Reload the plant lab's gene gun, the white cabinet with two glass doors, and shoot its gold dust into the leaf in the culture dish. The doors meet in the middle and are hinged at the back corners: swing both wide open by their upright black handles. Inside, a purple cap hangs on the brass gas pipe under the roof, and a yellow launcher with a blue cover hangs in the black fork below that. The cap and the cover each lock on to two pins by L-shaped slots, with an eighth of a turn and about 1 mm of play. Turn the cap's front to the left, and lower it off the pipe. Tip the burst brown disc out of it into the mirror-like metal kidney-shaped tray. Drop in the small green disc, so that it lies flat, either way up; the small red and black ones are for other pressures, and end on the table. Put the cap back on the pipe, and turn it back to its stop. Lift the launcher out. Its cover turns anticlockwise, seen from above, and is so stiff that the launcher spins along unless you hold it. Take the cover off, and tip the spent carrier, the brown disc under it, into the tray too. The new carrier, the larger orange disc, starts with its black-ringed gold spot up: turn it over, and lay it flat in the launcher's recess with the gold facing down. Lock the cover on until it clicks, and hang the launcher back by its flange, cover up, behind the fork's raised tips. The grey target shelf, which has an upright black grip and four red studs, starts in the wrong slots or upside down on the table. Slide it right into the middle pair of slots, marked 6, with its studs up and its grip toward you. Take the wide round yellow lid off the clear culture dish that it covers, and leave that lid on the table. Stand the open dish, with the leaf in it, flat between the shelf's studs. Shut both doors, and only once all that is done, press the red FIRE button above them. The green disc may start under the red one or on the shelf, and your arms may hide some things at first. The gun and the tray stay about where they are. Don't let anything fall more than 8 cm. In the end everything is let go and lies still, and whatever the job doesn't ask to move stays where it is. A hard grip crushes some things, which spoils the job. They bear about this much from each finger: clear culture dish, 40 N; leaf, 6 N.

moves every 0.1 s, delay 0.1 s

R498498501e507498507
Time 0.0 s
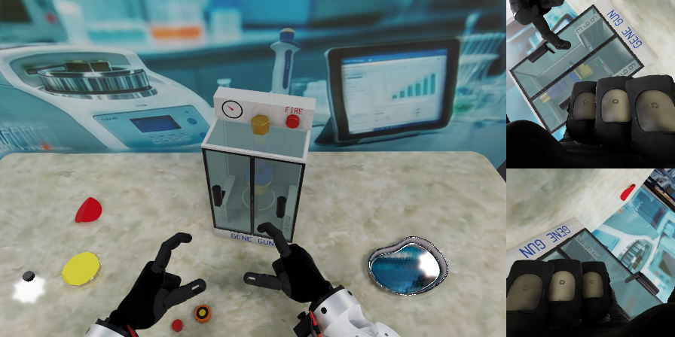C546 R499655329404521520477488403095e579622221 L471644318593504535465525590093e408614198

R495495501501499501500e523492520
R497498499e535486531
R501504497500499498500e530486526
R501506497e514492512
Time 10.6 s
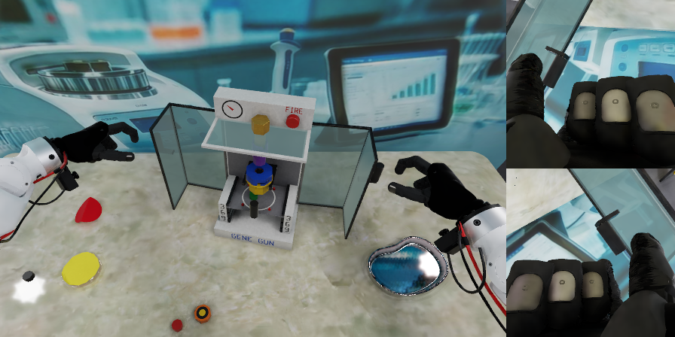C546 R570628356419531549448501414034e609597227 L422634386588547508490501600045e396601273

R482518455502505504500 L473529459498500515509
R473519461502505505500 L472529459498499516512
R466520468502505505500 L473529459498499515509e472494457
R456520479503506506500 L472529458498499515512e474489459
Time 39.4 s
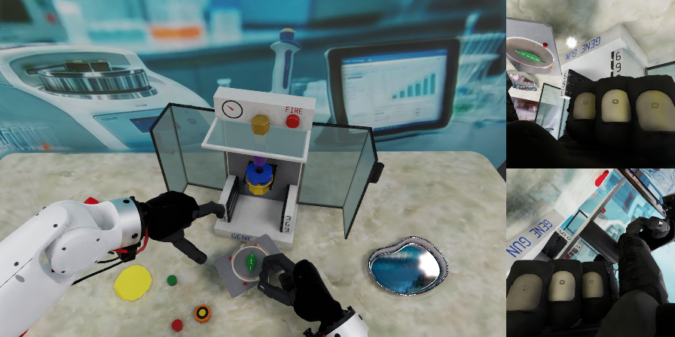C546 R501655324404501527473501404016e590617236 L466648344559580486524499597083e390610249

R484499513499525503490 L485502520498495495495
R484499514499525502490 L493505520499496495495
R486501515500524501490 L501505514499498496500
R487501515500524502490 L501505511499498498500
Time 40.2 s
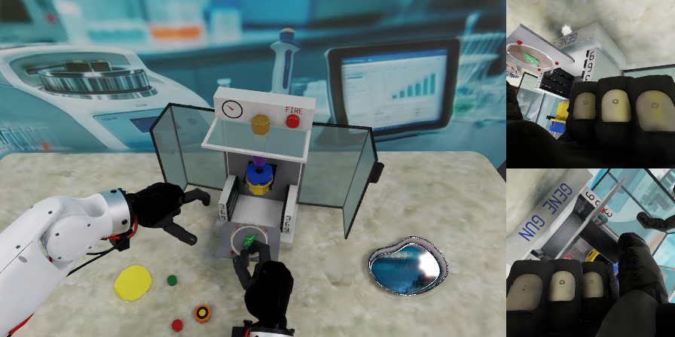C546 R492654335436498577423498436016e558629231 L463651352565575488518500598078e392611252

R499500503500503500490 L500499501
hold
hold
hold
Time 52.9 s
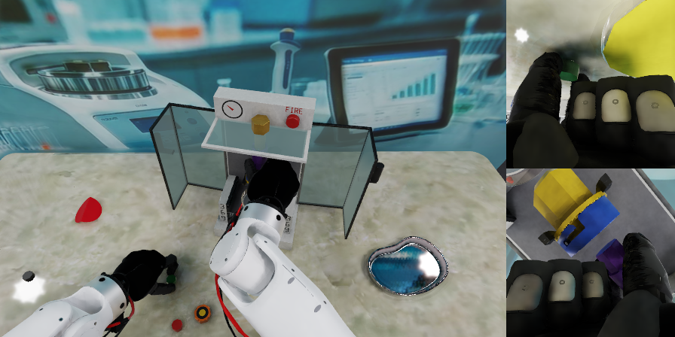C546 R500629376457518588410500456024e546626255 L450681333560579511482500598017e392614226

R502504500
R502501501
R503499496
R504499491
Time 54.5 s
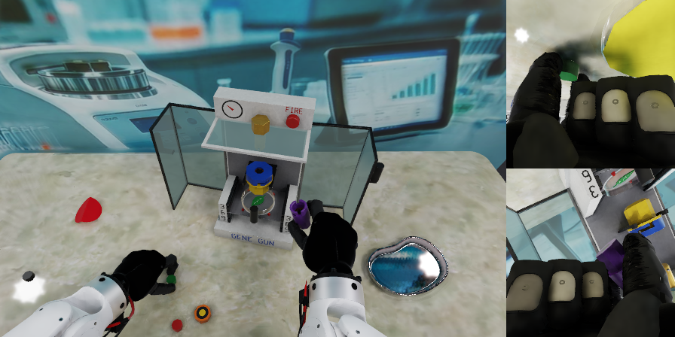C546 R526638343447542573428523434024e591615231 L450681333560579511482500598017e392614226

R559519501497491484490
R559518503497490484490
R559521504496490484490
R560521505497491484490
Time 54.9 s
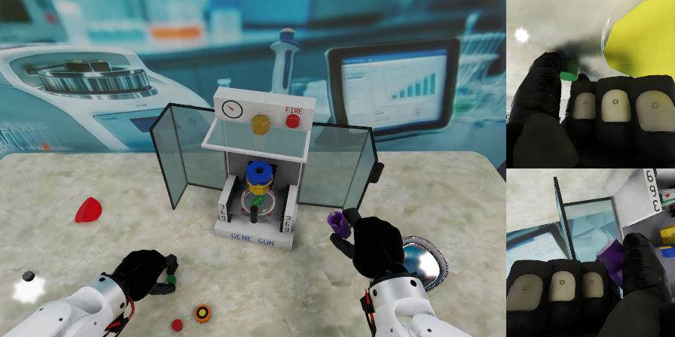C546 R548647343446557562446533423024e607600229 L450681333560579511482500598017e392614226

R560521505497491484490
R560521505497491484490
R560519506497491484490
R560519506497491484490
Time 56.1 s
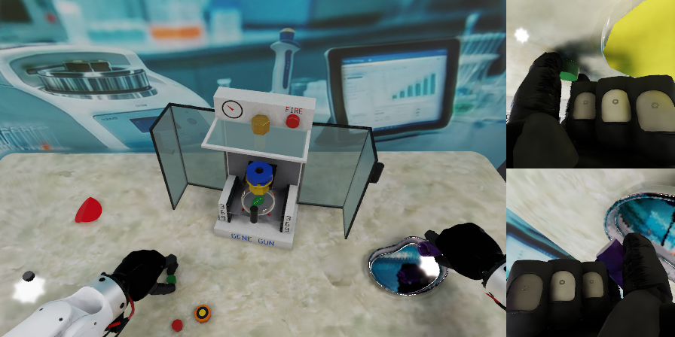C546 R606669345502591542509542410024e617582236 L450681333560579511482500598017e392614226

R502497501505499474490
R502497502505499473490
R500497501505499474490
R500497502506500474490
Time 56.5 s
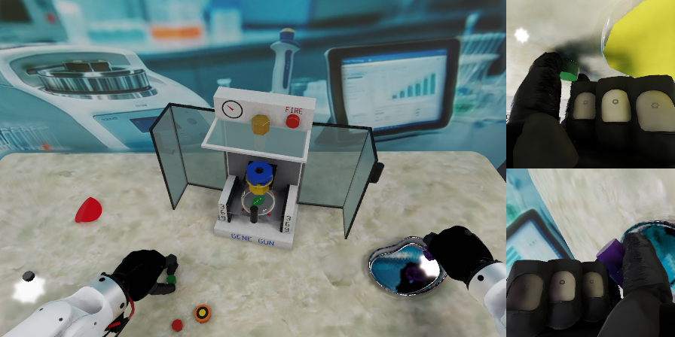C546 R608669345537580548528540413024e617582237 L450681333560579511482500598017e392614226

R499499501504500478490
R498499501503500483490
R499497503503500488490
R499498502502500493490
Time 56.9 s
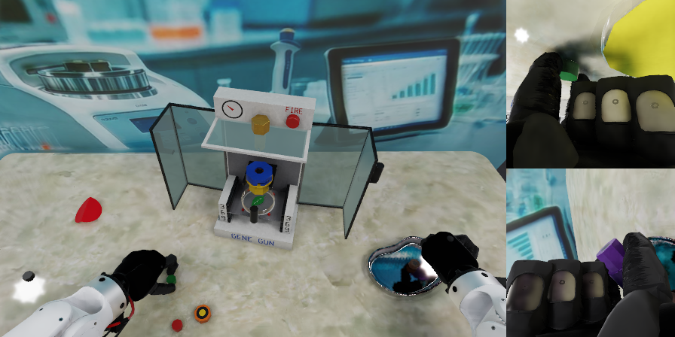C546 R609669345557564551538534414024e616585237 L450681333560579511482500598017e392614226

R500498502502500497490
R500498502
R500498502
R501498502
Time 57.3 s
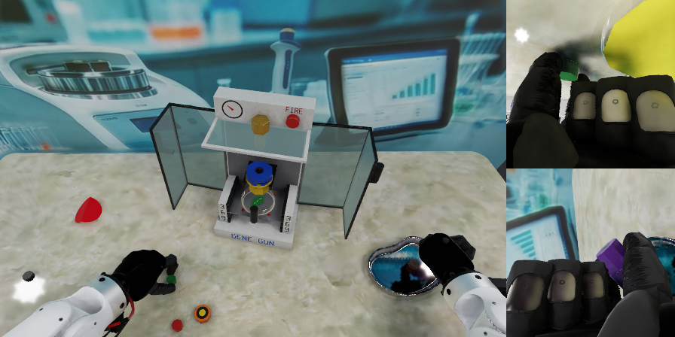C546 R608669345559562552539534415024e615586238 L450681333560579511482500598017e392614226

R501498502
R500498501
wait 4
R498499500499500503490
R497498500499500506490
R496496501498500512490
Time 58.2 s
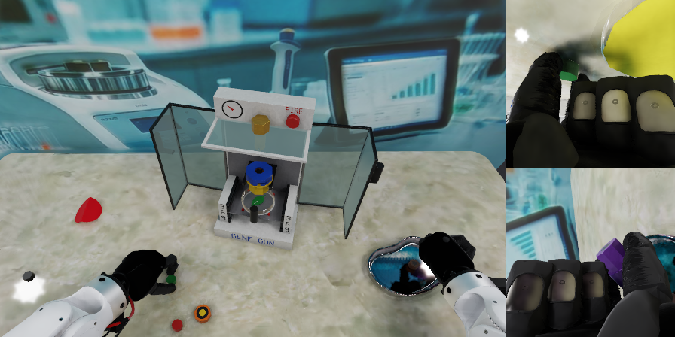C546 R608668346556565552538535414024e616585238 L450681333560579511482500598017e392614226

R494497500497500516490
R492495501496500521490
R489495501496499526490
R484492500496499527490
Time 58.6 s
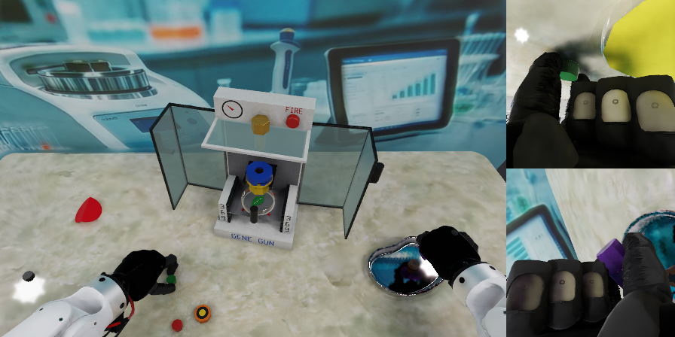C546 R603667346531582548525541412024e617582237 L450681333560579511482500598017e391614226

R480493497495500527490
R468494494494499527490 L500496500
R460494492494498527490 L500492500
R451494489494498527490 L501481500
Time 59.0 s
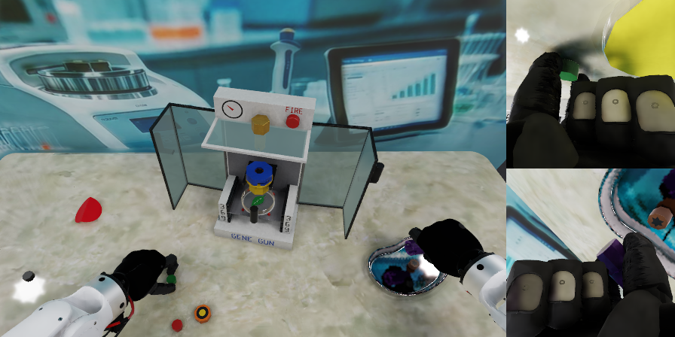C546 R590665344495591540509541409024e618579236 L450680333560579511482500598017e391613226

R448494488494498526490 L501474500
R443495486494497525490 L510465498
R442495486493497524490 L519461495
R441495486493497524490 L531458493501502499490
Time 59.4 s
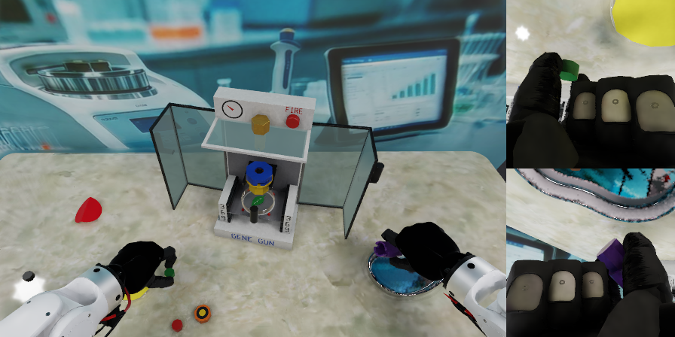C546 R568662339461587531497533406024e617582235 L453668332560579511482500598017e388611225

R442494487494497524490 L537458492501503500490
R442495486494497525490 L540458491501503500490
R442496485494498525490 L542456491501503499490
R441497485493498524490 L541457491501503499490
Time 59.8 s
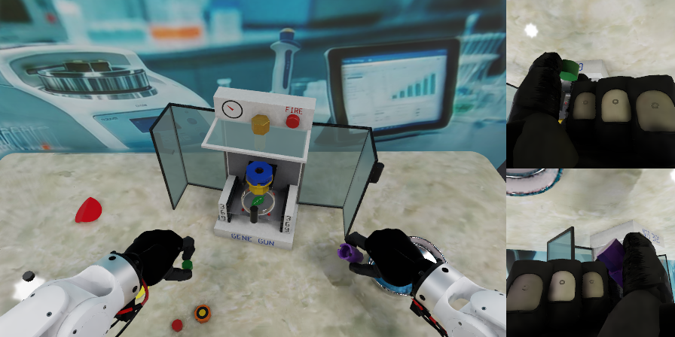C546 R545659335432569523490523403024e613590235 L467652328560580509485501599017e390612227

R441496484493497524490 L541457491502503499490
R442495485494497524490 L541459491501503499490
R443497486494498524490 L541460491501503499490
R445498486493498522490 L536468493501503499490
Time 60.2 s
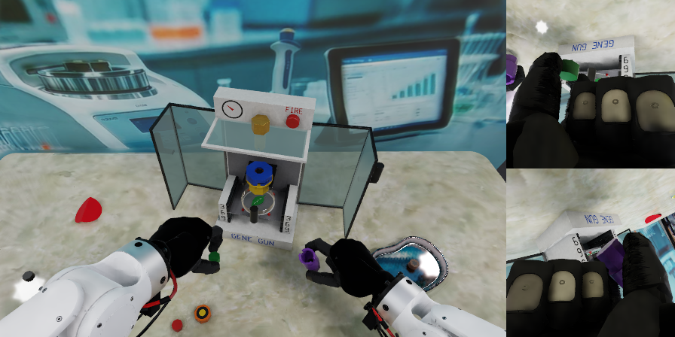C546 R521657329411543515488510401024e606602235 L483637325560580507488500599017e395616234

R447497487494498521490 L533477494501503499490
R458497490496499516490 L526491496
R467499492496499512490 L523500497501502499490
R476499495497499509490 L518513499
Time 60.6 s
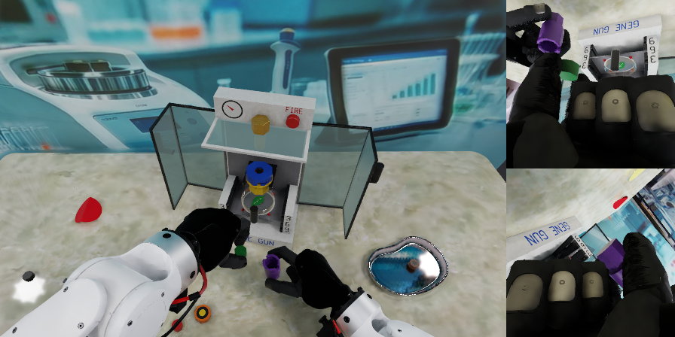C546 R503656324403522511489501401024e597612235 L494632322561579506491499600017e401620240

R480499495498499508490 L515520502500501500490
R490500498499500505490 L511518501
R497501499 L507512500
L504505500
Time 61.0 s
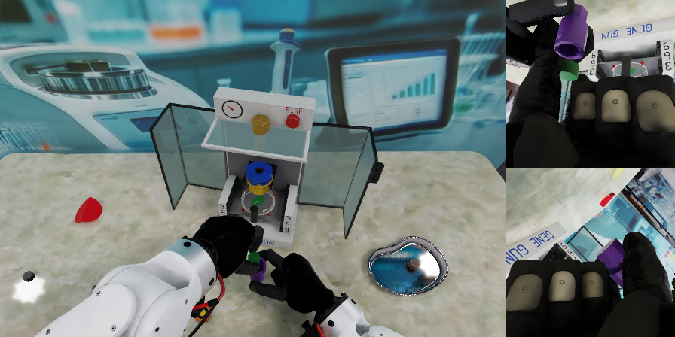C546 R498656323402515510490498401024e593615235 L498638323561579506492499600017e404622240

L502502500
hold
hold
L501504500499501499490
L501507500
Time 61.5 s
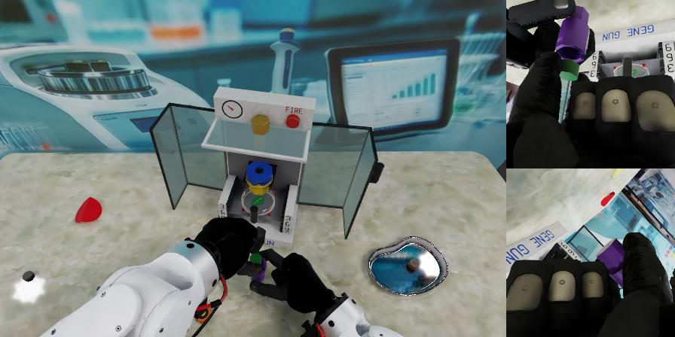C546 R498656323402515510490498401024e593615235 L499638323561579505493499600017e404622240

L499507501
L500506501
L500507500
L500506500
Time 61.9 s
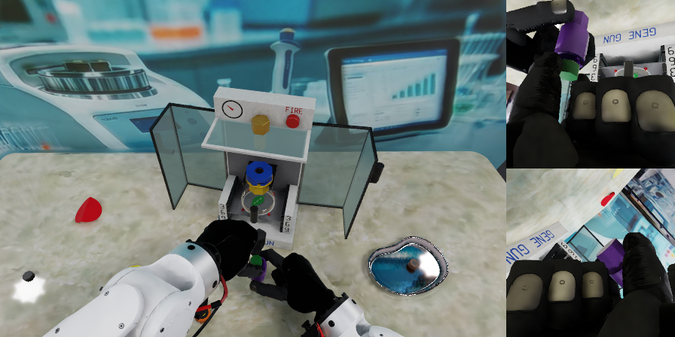C546 R498656323402515510490498401024e593615235 L499641324561579505493500600017e404622239

L500506499
L501505499
L501504499
L500503499
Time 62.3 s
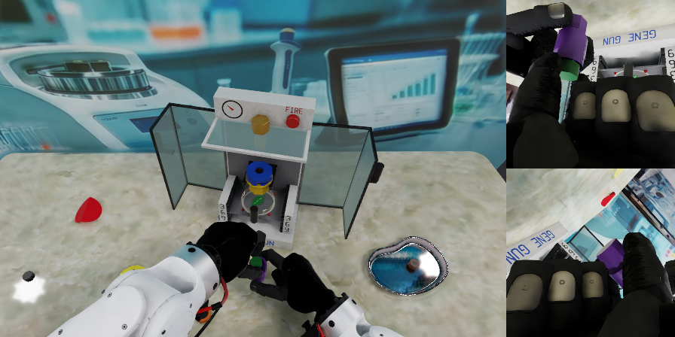C546 R498656323402515510490498401024e593615235 L499642324561579505493499600017e405622239

L500502499
L500502499
L500502499
L500502499
L500502499
L500502499
L500502499
hold
L500499499
L500497499
L501498499
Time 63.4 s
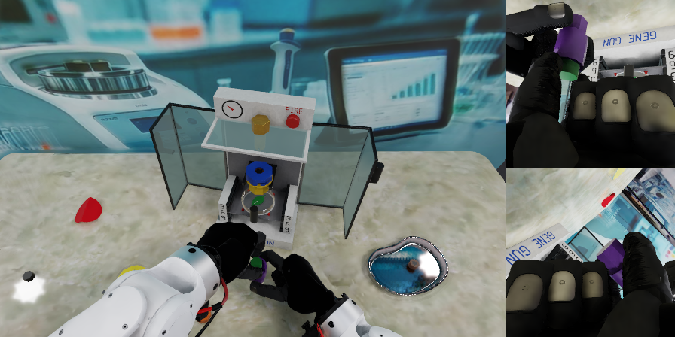C546 R498656323402515510490498401023e593615235 L499643323561579504493500600017e405622239

L501500499
hold
hold
hold
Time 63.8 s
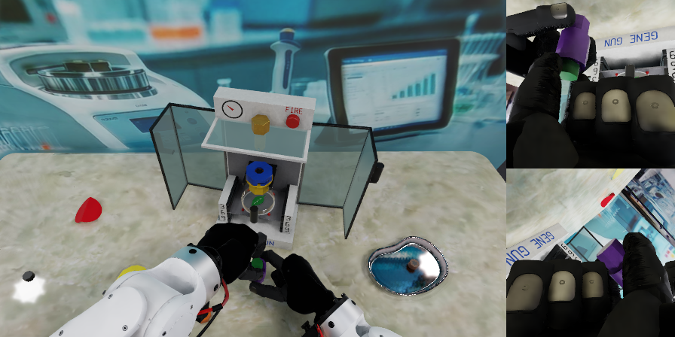C546 R498656323402515510490498401023e593615235 L499643323561579504493500600017e405622239

hold
L500500500500499500521
L500500500500499500521
L500500500500500500513
L500498501
L500498501
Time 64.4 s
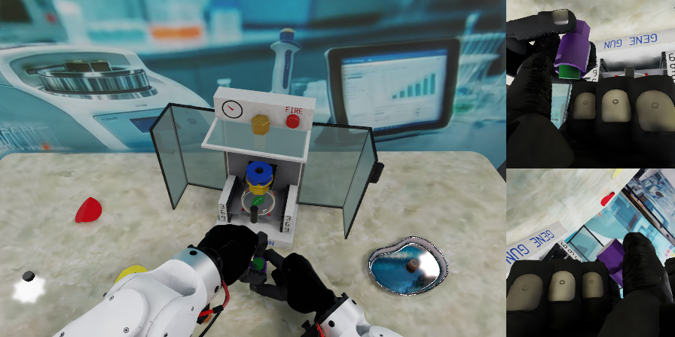C546 R498655323402515510490498401023e593615235 L499643323561579504492501600031e405622238

L500498501
L500498501
L498495501
L495491500
L490485500
L487481500
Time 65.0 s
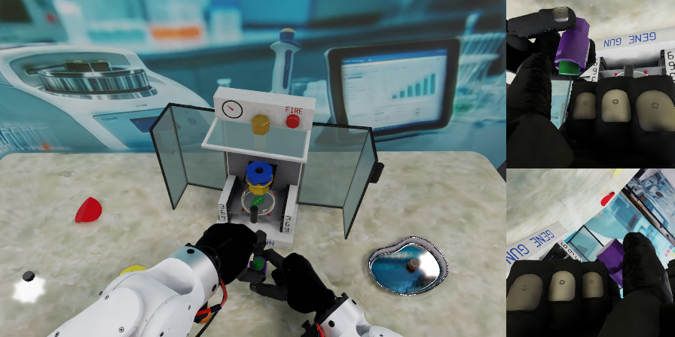C546 R498655323402515510490498401023e593615235 L497640322561579504492501600031e403621238

L481488498
L476496496501498500500
L468511492500497501506
L464519490500498502506
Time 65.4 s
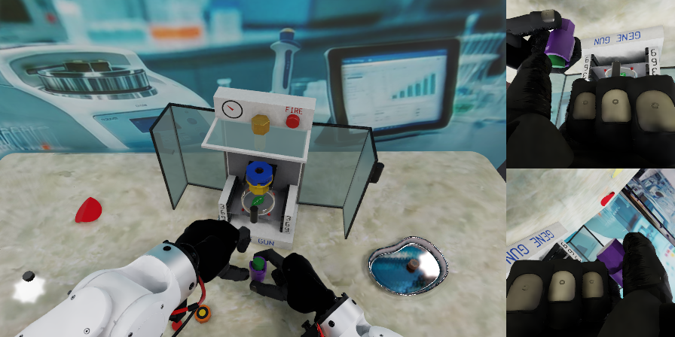C546 R498655323402515510490498401023e593615235 L488638321561579506490500600034e396617233

L461532488499497503508
L463538487499497502506
L466547486498497502508
L469550487499497503506
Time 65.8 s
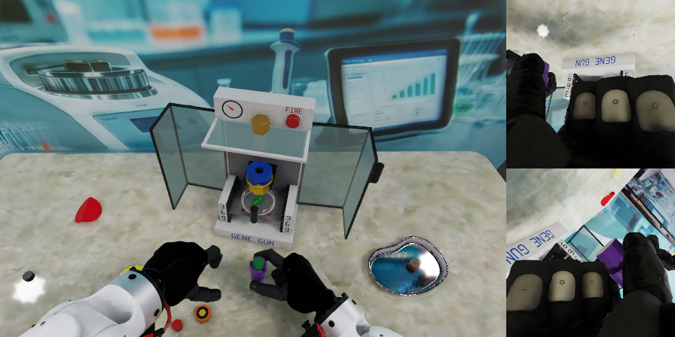C546 R498655323402515510490498401023e593615235 L474652316559580508487499599043e388610223

L475548489499497503506
L480545490498497502500
L489537494
L496532496
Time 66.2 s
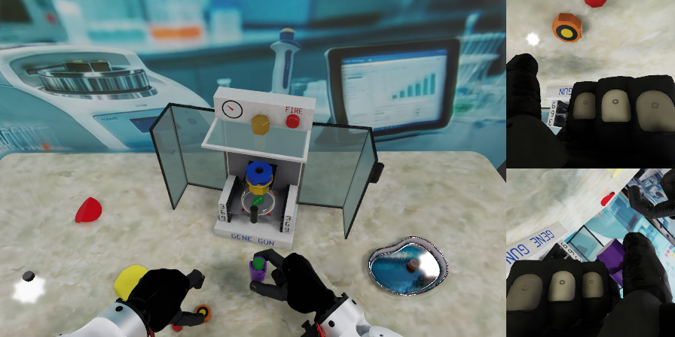C546 R498656323402515510490498401023e593615235 L466669313557582510483500599048e387608217

L500522498
L501515500
L501506501
L500502501
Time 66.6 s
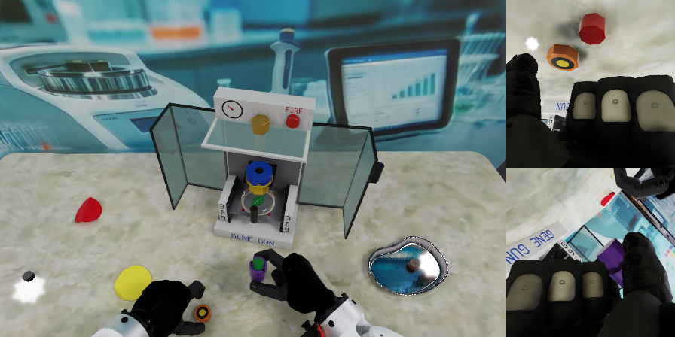C546 R498656323402515510490498401023e593615235 L466676312557582509483501599048e389610217

hold
hold
L500495500
L500490500
L501478501
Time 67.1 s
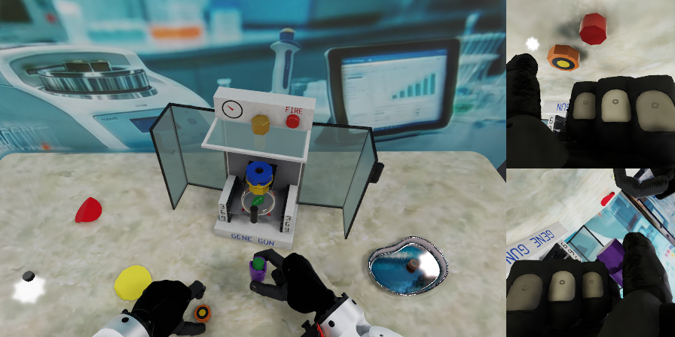C546 R498656323402515510490498401023e593615235 L466674313557582509483500599048e389610217

L502469502
L512458506501501500500
L521452508501502499500
L530447512502503498496
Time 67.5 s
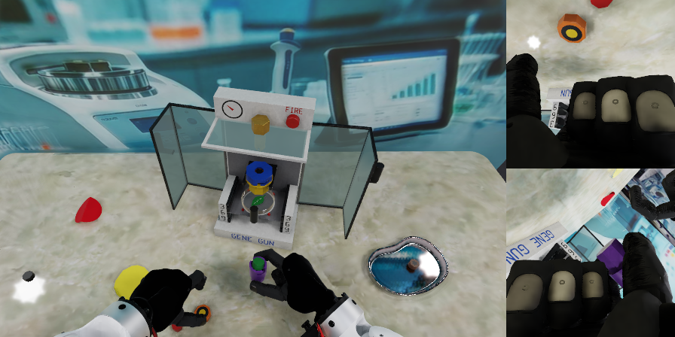C546 R498656323402515510490498401023e593615235 L470660314557582508484501599048e388610220

L534448514502503498500
L535449514502502498495
L534450514502502498500
L533459512501503497500
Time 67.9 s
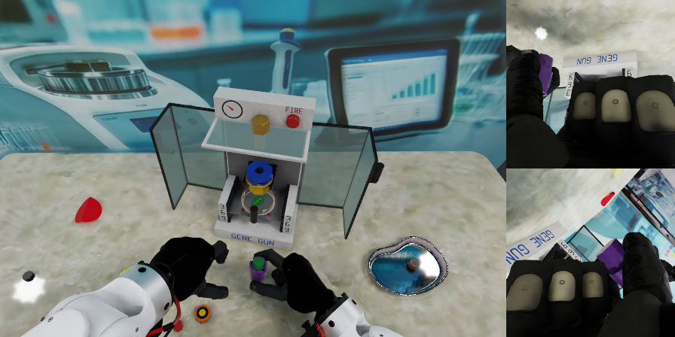C546 R498656323402515510490498401023e593615235 L483641319558581507487501599044e394615230

L530467511501503497500
L524482508501502499495
L521493506501501499495
L518510503
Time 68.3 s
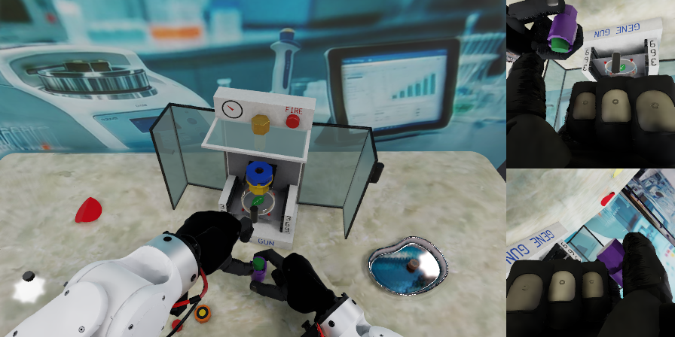C546 R498656323402515510490498401023e593615235 L494632322561579506491500600038e401620239

L516520502500501499500
L511520501
L507516499
L504508499
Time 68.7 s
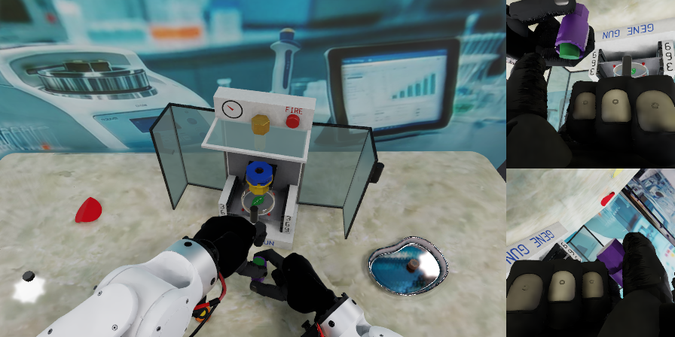C546 R498656323402515510490498401023e593615235 L499638323561579506491499600038e405622240

L502504499
hold
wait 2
L499500503
L497500506
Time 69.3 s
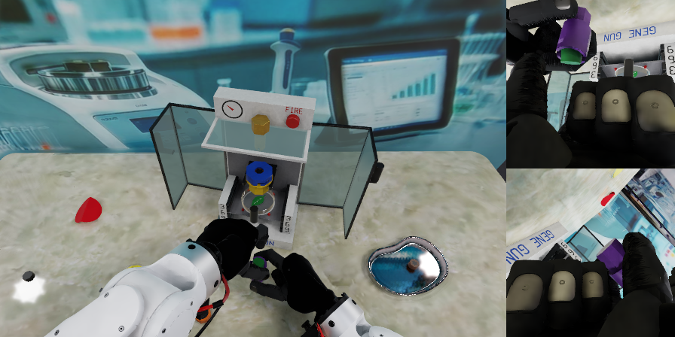C546 R498656323402515510490498401023e593615235 L499639323561579505492500600038e405622240

L495500510
L495500512
L495500512
L495500510
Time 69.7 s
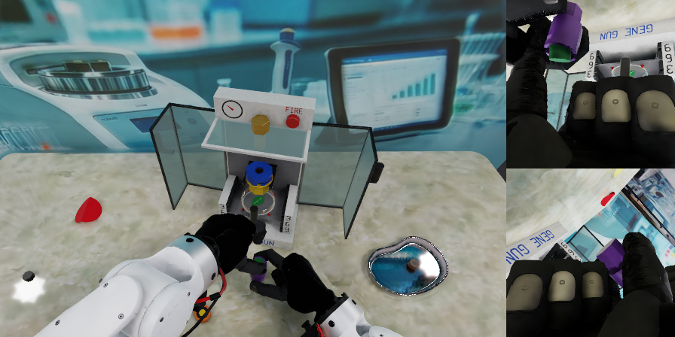C546 R498656323402515510490498401023e593615235 L497640327561579505492500600038e405622241

L496499509
L497501506
L497503504
L498504501
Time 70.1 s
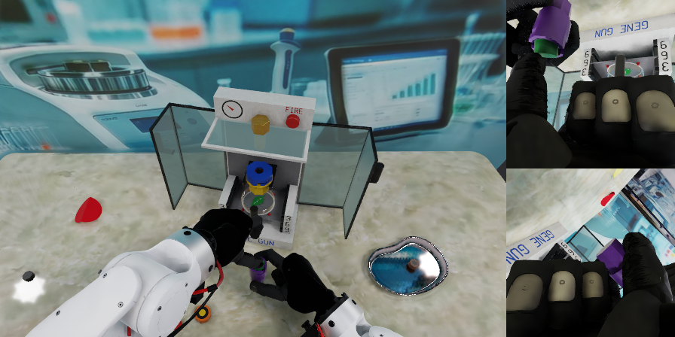C546 R498656323402515510490498401023e593615235 L496640329561579505492500600038e405622242

L498504499
L498504497
L498504497
L498503498
